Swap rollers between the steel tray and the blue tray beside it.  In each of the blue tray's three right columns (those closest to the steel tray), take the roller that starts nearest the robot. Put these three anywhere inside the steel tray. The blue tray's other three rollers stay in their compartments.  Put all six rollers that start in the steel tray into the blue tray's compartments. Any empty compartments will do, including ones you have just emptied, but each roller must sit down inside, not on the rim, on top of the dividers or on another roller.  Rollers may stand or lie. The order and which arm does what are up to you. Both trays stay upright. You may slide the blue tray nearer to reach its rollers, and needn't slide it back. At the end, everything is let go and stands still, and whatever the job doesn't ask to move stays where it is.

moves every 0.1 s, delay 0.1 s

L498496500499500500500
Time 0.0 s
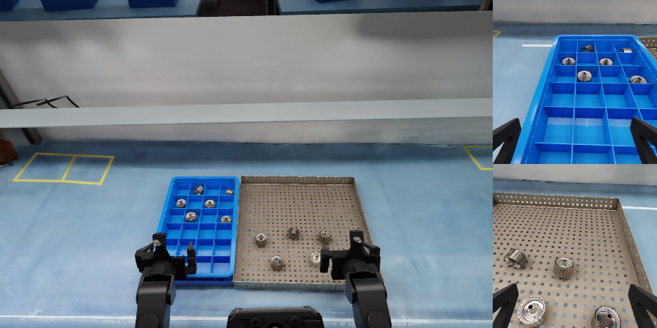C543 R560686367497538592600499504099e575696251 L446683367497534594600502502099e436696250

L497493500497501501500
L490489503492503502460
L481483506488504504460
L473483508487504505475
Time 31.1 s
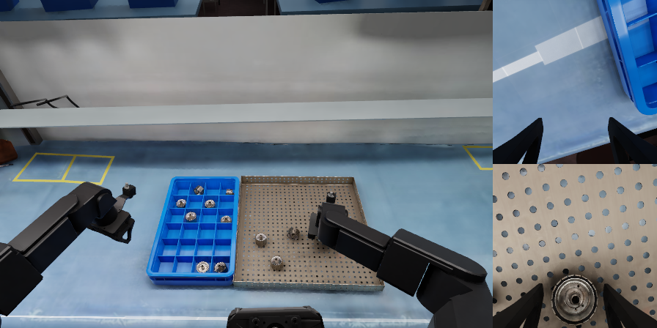C543 R554709386506597525597500476053e600645324 L409681371502600505591500459058e377620296

R500500500500500500460
R500500500500500500460
R500500500500500500461
R500500500500500500465
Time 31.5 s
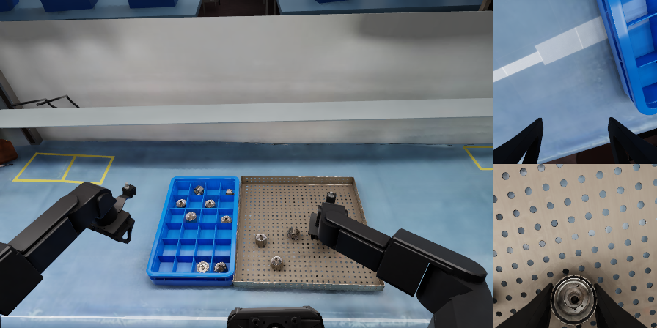C543 R554709386506597525597500476036e600645324 L409681371502600505591500459058e377620296

R500500500500500500465
R500500500500500500465
R500495500
R500490500
R500476501
R500462503
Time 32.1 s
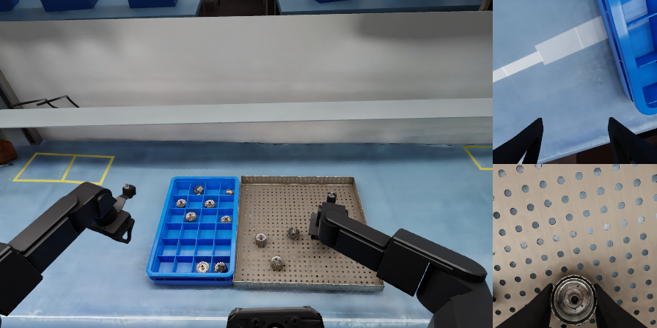C543 R554708385506597522597500474036e600644325 L409681371502600505591500459058e377620296

R501462507504498499490
R504472507504498499490
R504489501
R504495500
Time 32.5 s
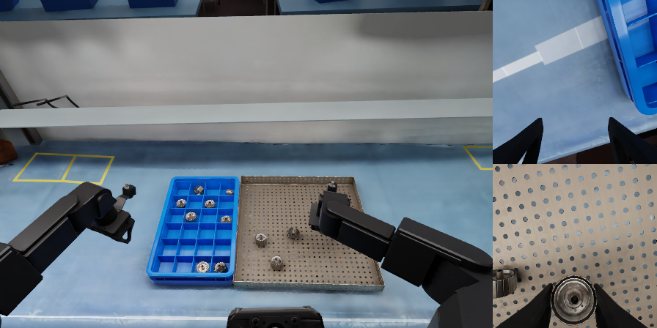C543 R553698386505597524597501475036e602638327 L409681371502600505591500459058e377620296

R503494502
R503494502
R503494503
R502496502
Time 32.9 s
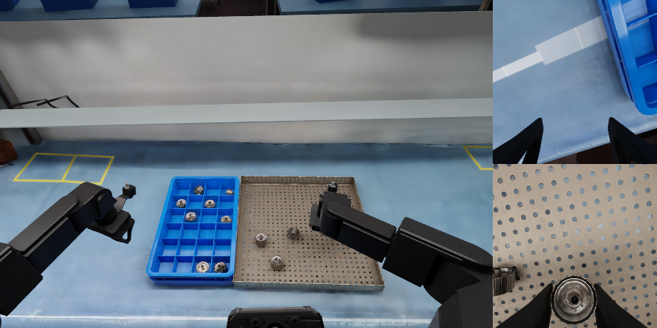C543 R554697386506597524597500476036e602638327 L409681371502600505591500459058e377620296

R501499501
hold
hold
R495493500500497500490
R490486499500495500490
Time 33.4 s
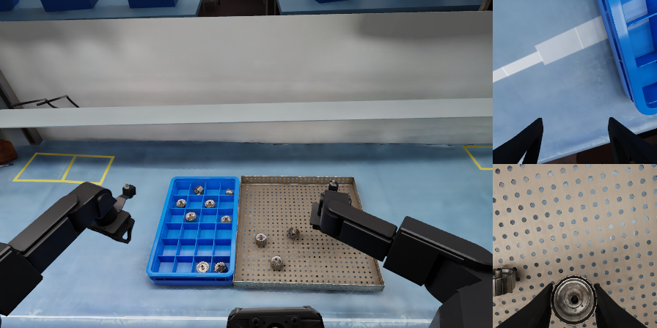C543 R554697386506597524597500476036e602636327 L409681371502600505591500459058e377620296

R469471499501483500490
R451462498501473500490
R437472496502467500490
R427488494502463501490
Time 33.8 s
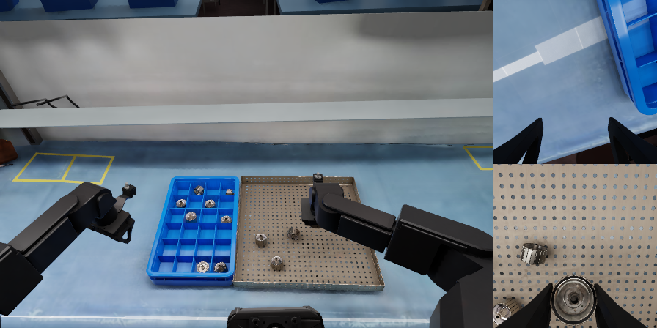C543 R545688385502597524600499496036e601630330 L409681371502600505591500459058e377620296

R424502488499463501490
R429504489499464500490
R432499495500465500490
R435499498500467500490
